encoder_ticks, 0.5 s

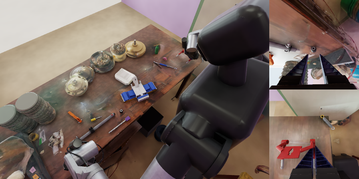R joints -38 -79 63 -83 -54 65 35, 291 -583 36, -2 -53 -85, -100 6 -1, 8. L joints 0 60 -4 -88 37 52 -134, 373 571 50, 39 30 -87, -55 84 4, 43. Camera 49 386 910, 37 -39 -85, -72 -69 0
1617,1154,2761,1101,1434,2783,2441,8,2043,2733,2003,1043,2468,2644,525,43

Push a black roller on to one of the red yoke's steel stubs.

1617,1154,2761,1101,1434,2783,2441,0,2047,2685,2048,1034,2431,2673,497,43
